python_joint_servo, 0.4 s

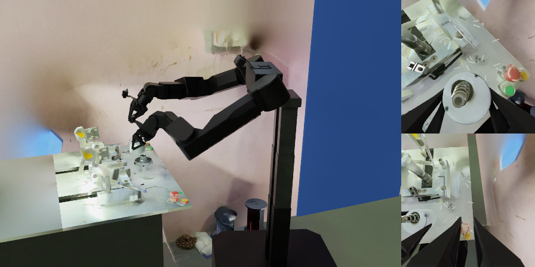R joints -61 36 61 -88 -60 -31 65, 706 -195 146, 58 13 -81, 23 -97 1, 23. L joints 58 -7 -75 80 54 46 -59, 666 -51 64, 55 -22 -80, -36 -93 0, 68. Torso joints 80. Base. Camera 458 1856 812, -4 -94 -34, -100 4 0
right.servo_j([-1.073, 0.620, 1.064, -1.536, -1.048, -0.536, 1.141])
right.gripper.move(0.023)
left.servo_j([1.019, -0.128, -1.308, 1.397, 0.938, 0.802, -1.022])
left.gripper.move(0.068)
torso.move(0.080)
base.move(0.000, 0.000, 0.000)

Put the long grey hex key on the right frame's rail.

right.servo_j([-1.067, 0.637, 1.061, -1.554, -1.050, -0.536, 1.142])
right.gripper.move(0.024)
left.servo_j([0.985, -0.114, -1.308, 1.337, 0.939, 0.780, -0.980])
left.gripper.move(0.058)
